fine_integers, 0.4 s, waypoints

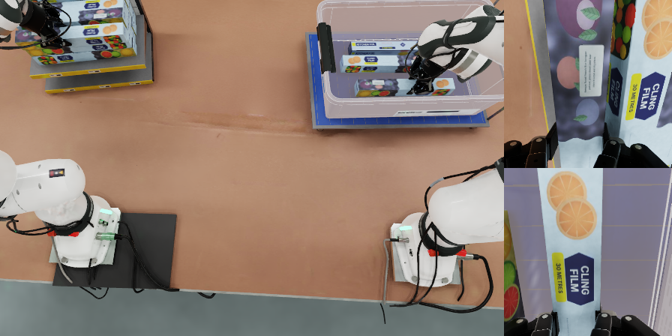R 498 -511 78, -2 20 -98, -100 -9 0, 37. L 526 615 229, 28 -23 -93, 96 16 25, 49. Camera -196 -1 1142, 33 1 -94, 5 -100 0
49759,-51084,7833,-22145,20150,2271,3701,52573,61483,22864,18237,20831,126,4899

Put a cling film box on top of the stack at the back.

49941,-51185,7820,-22075,20284,2350,24,52521,61421,22910,18235,20826,143,4805
